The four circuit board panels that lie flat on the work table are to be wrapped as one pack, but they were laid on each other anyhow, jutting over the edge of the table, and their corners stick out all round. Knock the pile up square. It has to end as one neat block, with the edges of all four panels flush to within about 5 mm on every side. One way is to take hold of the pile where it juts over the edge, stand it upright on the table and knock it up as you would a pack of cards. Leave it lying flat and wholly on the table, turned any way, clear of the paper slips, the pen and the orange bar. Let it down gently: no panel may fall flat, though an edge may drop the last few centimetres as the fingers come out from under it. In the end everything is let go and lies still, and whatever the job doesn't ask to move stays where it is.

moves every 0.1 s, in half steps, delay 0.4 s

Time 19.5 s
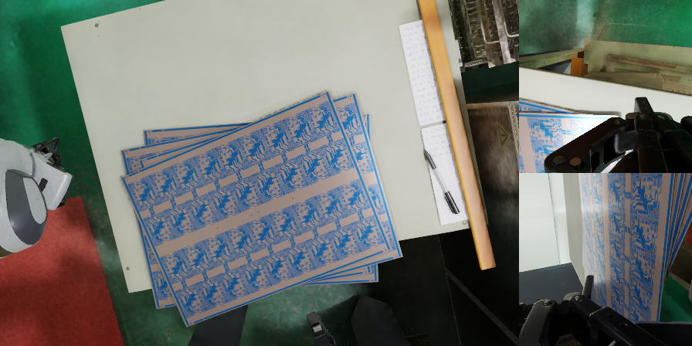C597 R512747151458540582511591461088e521603115 L390735220498598480468519593000e427578172

hold
hold
hold
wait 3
R497518499500500500474 L494488502497498492540
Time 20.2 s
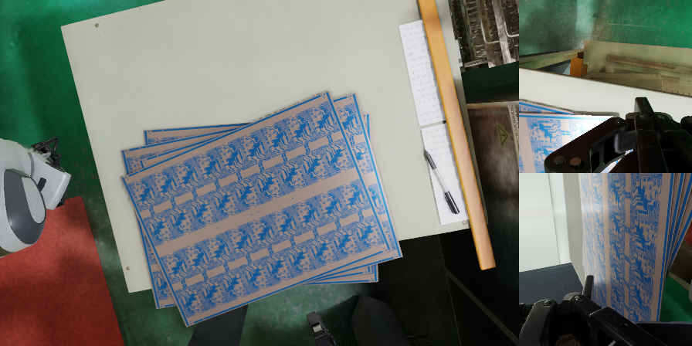C597 R512747151458540582511591461088e521603115 L390735220498598479467519593000e427578172

R497536499503502501474 L486478504496498486540
R491564508503502501477 L475464509496496476540
R489588517506502501488e460602483 L466454513498496468540
R490590521506502501500e457604476 L468456514499496467540
R487582542506502501500 L469458511503494464540
R485572560507502503500 L476460511503494462540
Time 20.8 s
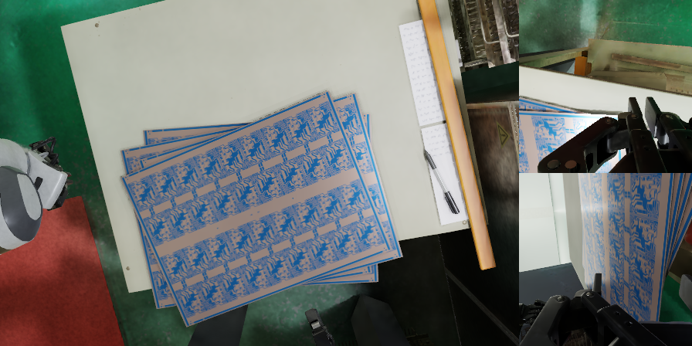C597 R511750151458539582510592461062e520607115 L389733220505597476468524592024e425578171

R486556565504502502500 L483470511504496466540
R487542567e476544471 L482472512506496462533
R486532562e474528465 L480474513508494458525
R486522541498500501460 L479476512512492453516
